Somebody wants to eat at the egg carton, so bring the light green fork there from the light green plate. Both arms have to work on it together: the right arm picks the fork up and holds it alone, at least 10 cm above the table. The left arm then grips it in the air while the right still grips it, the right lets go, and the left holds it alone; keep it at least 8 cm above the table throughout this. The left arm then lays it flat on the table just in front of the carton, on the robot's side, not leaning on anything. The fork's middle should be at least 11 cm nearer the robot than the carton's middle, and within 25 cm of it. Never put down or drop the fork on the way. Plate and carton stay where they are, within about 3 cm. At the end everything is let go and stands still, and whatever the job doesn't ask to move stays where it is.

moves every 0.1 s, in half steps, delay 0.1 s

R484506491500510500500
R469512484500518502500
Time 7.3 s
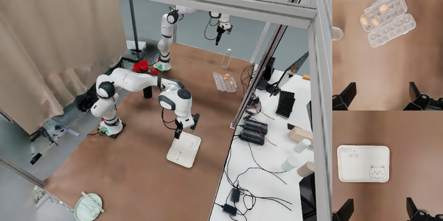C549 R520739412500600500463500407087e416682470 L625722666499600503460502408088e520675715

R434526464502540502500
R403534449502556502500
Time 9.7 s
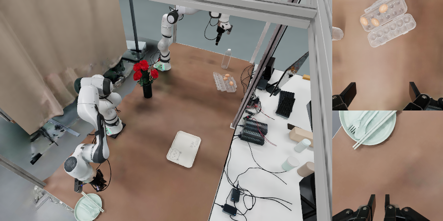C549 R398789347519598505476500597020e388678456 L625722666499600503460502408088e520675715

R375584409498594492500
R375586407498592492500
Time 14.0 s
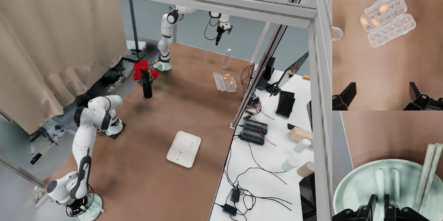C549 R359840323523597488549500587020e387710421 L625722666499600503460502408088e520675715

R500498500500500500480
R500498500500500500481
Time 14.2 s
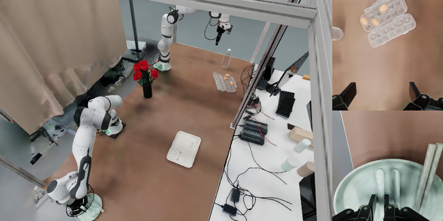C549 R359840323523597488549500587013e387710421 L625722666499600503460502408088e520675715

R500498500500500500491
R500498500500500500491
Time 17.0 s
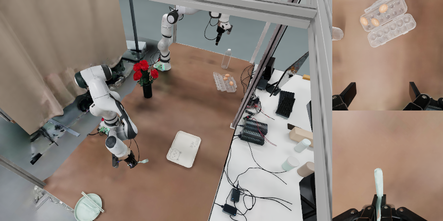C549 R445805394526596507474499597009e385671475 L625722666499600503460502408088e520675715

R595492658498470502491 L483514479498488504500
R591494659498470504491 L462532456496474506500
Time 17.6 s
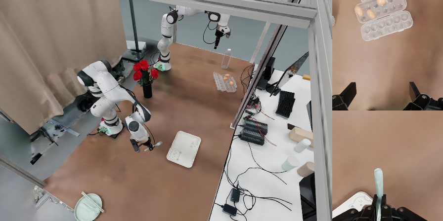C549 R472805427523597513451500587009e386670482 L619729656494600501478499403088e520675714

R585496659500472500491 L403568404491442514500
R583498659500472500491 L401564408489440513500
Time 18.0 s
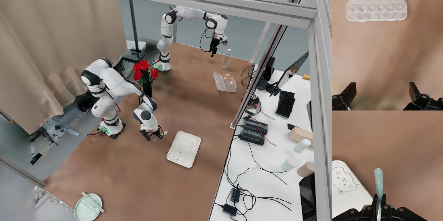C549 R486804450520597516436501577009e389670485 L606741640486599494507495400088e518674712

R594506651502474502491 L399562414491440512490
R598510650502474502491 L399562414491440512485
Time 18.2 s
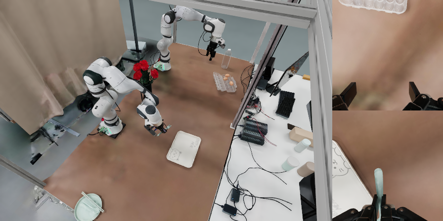C549 R492803462520597517430501571009e390670487 L600746632484598490522494403083e516674712

R600514650502472504491 L401562414491440514494
R600518650502472504491 L401560414491440514488
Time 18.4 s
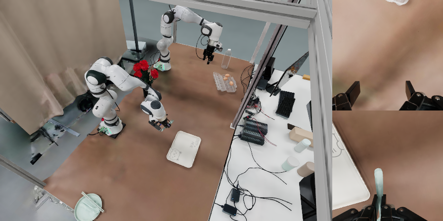C549 R499802474518596519424502565009e394671488 L593752624483598486536493407075e514674712

R598518652502472504491 L403560414491440514494
R596518652500472506491 L405562415491440514487
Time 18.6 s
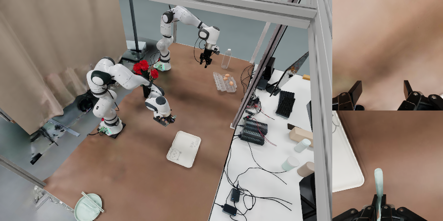C549 R507802486517596521419502559009e399672488 L587757616481597482550493413069e513673711

R594518649498472506491 L406562417491440514494
R592518649498470506491 L408564417491438514487
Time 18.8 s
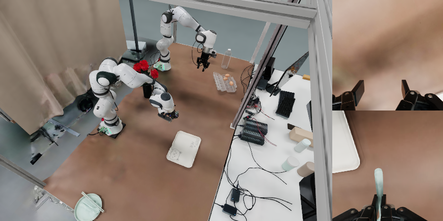C549 R514803498516596523415502553009e405674489 L580763609481596477562494422063e512673710

R590516649498470508491 L412566417491438514493
R588516649498470508491 L417572415491440514489
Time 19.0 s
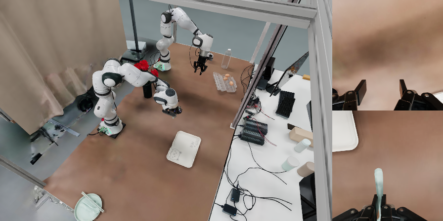C549 R521803510515596524411502545009e411676490 L574768602482594473574495432056e511673709

R588516649496470508491 L421576413491440514500
R590518649496478506491 L427586412491442516500
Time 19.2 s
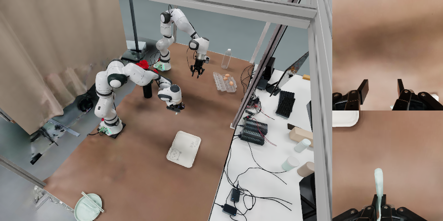C549 R527803522512596526407502538009e417679492 L567773595484593468583495445050e510674708

R590518649496486506491 L431592410491442516500
R586518641496492506491 L442596419493460512500
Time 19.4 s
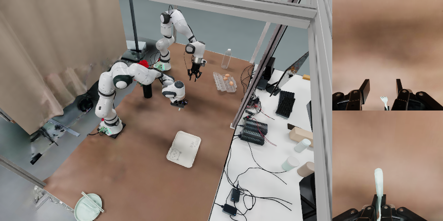C549 R534803534511596527405502532009e424683494 L561780589486592464590497457048e511674705

R583518633494496506491 L452596425496476508500
R566518602494500506491 L469578442498488506500
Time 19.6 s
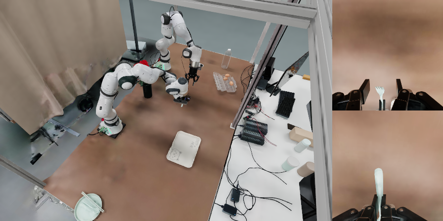C549 R540803545510596528404501530009e430688497 L557787583488591461594498466048e512676701

R554518575492502506491 L484560455498492506500
R534516534492502506491 L496530468498494504500
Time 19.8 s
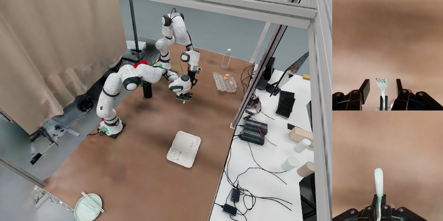C549 R544804555509595529404501529009e434692500 L554794579488591461595499468048e515678697

R520514507490502505491 L501506476
R508510492490502503491 L501492480
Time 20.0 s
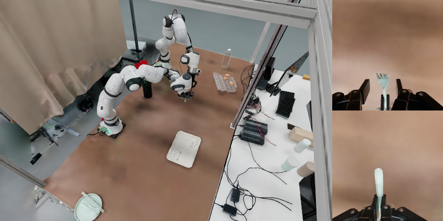C549 R547804559509595529404500529009e437695502 L553798578487591461595500469048e517680695

R501508488490502503491 L499488484
R497508490490502503491 L499490486
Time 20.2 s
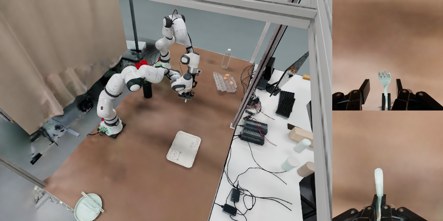C549 R548804559509595529404500529009e438696502 L554798577487591461595500469048e517680694

R494508492490502503491 L497492488
R496508494492502504491 L497494490
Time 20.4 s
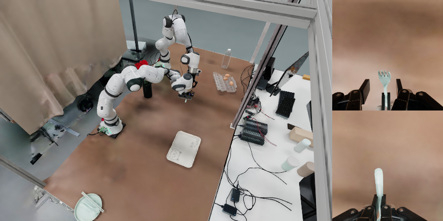C549 R548805558508596527404500529009e438696502 L554797577487591460595500470048e517680694

R498506498 L496496492
R500504500 L498498496
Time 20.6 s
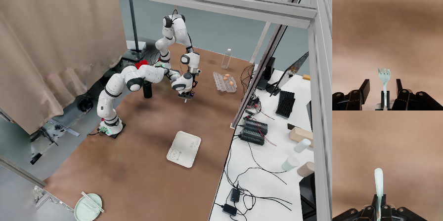C549 R548805557508596525405500530009e438696502 L554797576487591460596500470048e517680694

hold
hold
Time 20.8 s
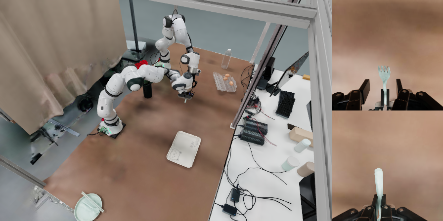C549 R547805558507597524405500530009e438696503 L553797576487591460596500471048e517680694

hold
hold
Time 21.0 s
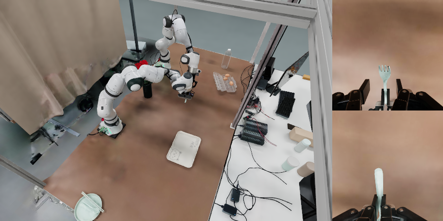C549 R548806557507597524405500530009e438696503 L553796576487591460596500471048e517680694

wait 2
L500510498
L500518496
L500530494
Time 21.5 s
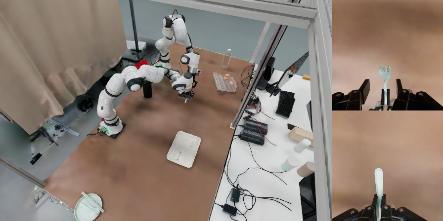C549 R548806557507597524405500530009e438696503 L553797576487591460596500471048e517680694

L498540492
L497546488500504500494
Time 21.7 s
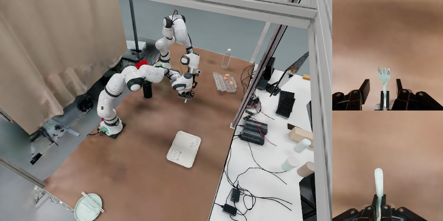C549 R548806557507597524405500530009e438696503 L554799576488591460596501471048e518681693

L497546484500504500494
L497540482498504500494
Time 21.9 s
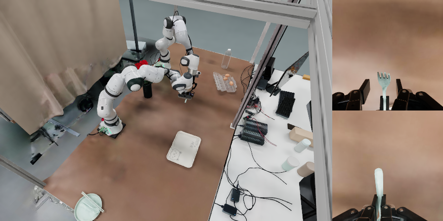C549 R548806557507597524405500530009e438696503 L553802575487591460596501472045e519682691

L497532482
L499518486
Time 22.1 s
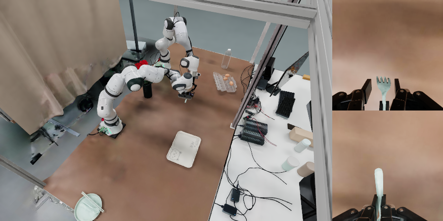C549 R548806557507597524405500530009e438696503 L553806574487591460596501472042e521683690

L498508492498506498500
L500498494498506498500
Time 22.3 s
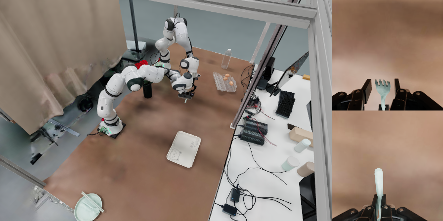C549 R548806557507597524405500530009e438696503 L553808573487591460596501473042e522684688

L500496498500506498500
L500496498500506498500
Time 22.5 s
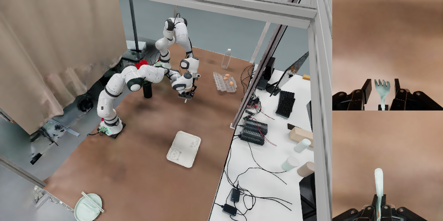C549 R548806557507597524405500530009e438696503 L553808573487591460596501473042e522685688

L500498500500506498500
L500498502500506498460
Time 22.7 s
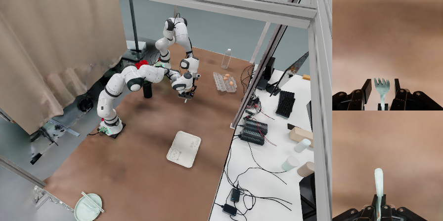C549 R548806557507597524405500530009e438696503 L553807572487591459596501472042e522685688

L500500504500504498460
L500500504500502500460
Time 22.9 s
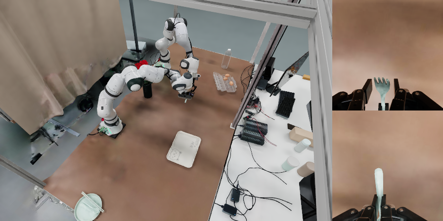C549 R548806557507597524405500530009e438696503 L553807572487590459596500471033e522685688

L500500504500502500475
L500500504500502500475
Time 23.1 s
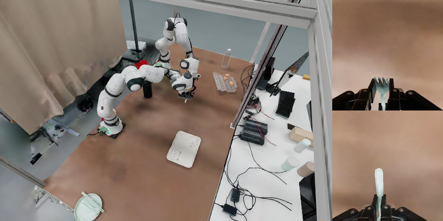C549 R548806557507597524405500530009e438696503 L553807572487590459596500470025e522685688

L500500504500502500475
hold
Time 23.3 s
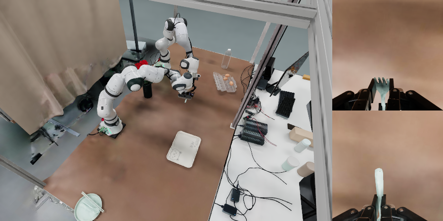C549 R548806557507597524405500530009e438696503 L553807572487590459595500470025e522685688

hold
hold
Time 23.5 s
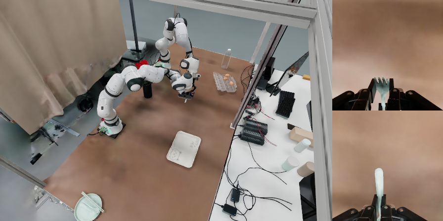C549 R548806557507597524405500530009e438696503 L553807572487590459595500470025e522685688

hold
hold
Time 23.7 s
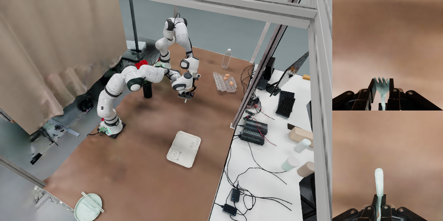C549 R548806557507597524405500530009e438696503 L553807572487590459595500470025e522685688

hold
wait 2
R500500498500500498526
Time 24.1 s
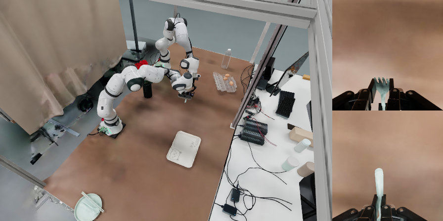C549 R548806558507597524405499530009e438696503 L553807572487590459595500469025e522685688

R500500498500500498526
R502500498500500498526
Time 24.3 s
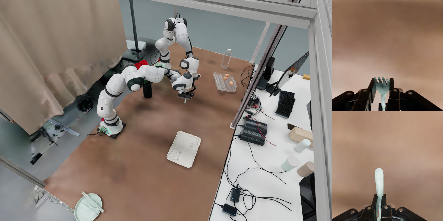C549 R548806558507597524405499530014e438696503 L553808573487590460595500469025e522685688

R502500498500500498515
L504498500
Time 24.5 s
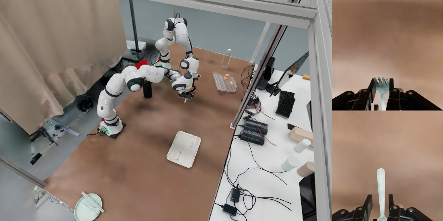C549 R548806557507597525405499530033e438696503 L552808573486591460595501469025e522685688

L504496500
L504496500
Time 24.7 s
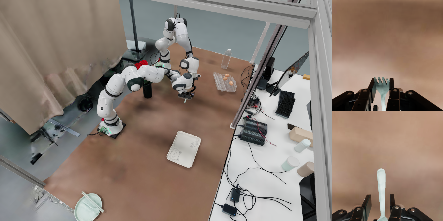C549 R548805557507597525405500530035e438696503 L553808573486591460595501469025e522685688

L502496500
hold
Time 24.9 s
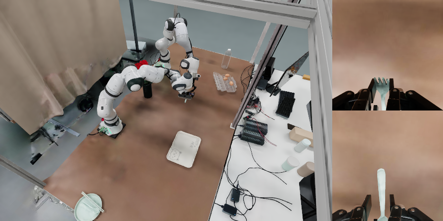C549 R548805557508597525405500530035e438696503 L553808573486591460595501469025e522685688

hold
R496502500
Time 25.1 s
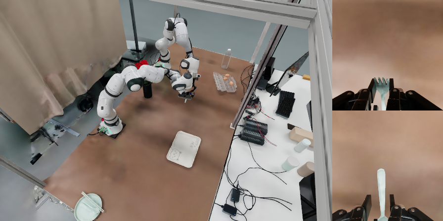C549 R548805557508597525405500530035e438696503 L553808573486591460595501469025e522685688

hold
L500498498
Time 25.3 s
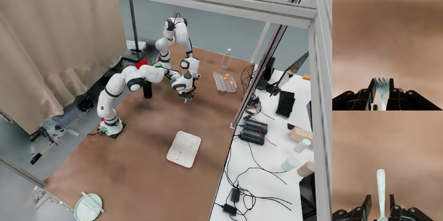C549 R548806557508597525405500530035e438696503 L553808573486591460595501469025e522685688

hold
R496480496
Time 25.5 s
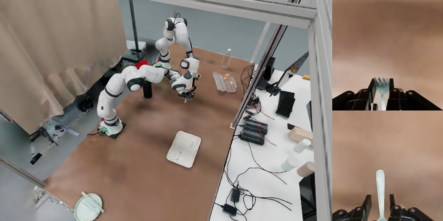C549 R548806557508597525405500530035e438696503 L553807573487591460595500469025e522685688

R496464492
R489436475500500502507 L509500517502496500490
R482414459500500502507 L518500533
